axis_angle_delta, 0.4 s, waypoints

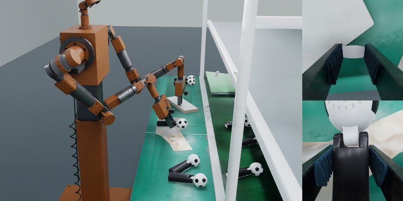R 445 60 67, 50 -6 -87, -11 -99 0, 41. L 479 426 61, 0 0 -100, -13 -99 0, 30. Camera 522 -1775 875, -10 93 -34, 99 11 0

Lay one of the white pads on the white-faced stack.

right position: -2.0 4.3 -0.5; rotation: -0.06 -0.02 1.00 2.7; gripper: 0.0
left position: 1.0 4.6 0.0; rotation: -0.19 -0.36 -0.91 0.8; gripper: 2.1
